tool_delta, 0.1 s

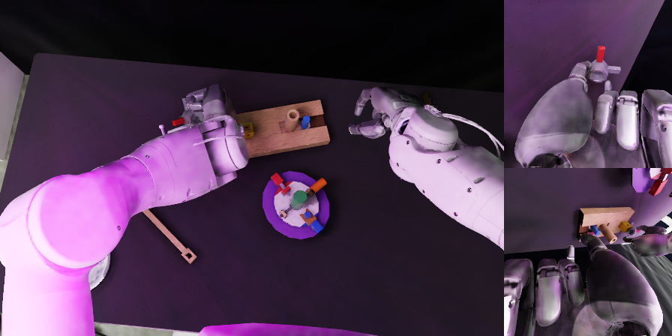R 218 856 332, -34 94 5, -41 -10 -91, 25, tips -46 -78 198, -43 -111 198, -24 -78 97, -4 -79 90, 16 -86 80. L -126 897 356, -68 69 26, 35 -1 93, 49, tips -49 71 197, -47 131 197, -24 82 99, -5 83 92, 16 87 82. Camera 953, 0 97 26, 100 0 0

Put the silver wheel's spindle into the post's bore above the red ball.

R500500500500500500502t500500500i500500500 L496499506500500500502t500501500m500500500r500500500
